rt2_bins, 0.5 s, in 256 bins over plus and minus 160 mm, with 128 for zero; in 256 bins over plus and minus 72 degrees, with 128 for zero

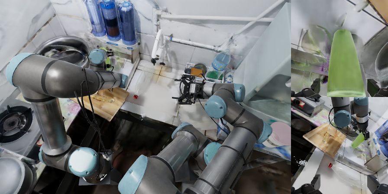R 337 -137 253, 45 69 -57, 86 -17 48, 87. L 706 285 141, 73 10 -68, -13 99 0, 88. Camera -136 36 986, 51 -3 -86, -4 -100 1

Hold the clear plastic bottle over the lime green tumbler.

0 128 128 128 128 128 128 0 112 126 143 128 128 128 1
